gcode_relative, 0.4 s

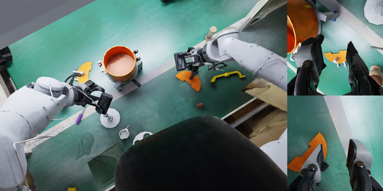R 436 -263 107, 24 48 -84, 97 -21 16, 40. L 423 120 194, 6 -47 -88, -63 67 -40, 34. Camera 192 19 1037, 18 -7 -98, -37 -93 0

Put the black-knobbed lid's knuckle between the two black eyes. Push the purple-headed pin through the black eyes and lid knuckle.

T1 G91 G1 X-31.2 Y-30.3 Z-14.4 A-0.4 B4.4 C-0.8 S40.4
T2 G91 G1 X-4.2 Y14.6 Z-7.4 A2.4 B-2.1 C-7.7 S35.0
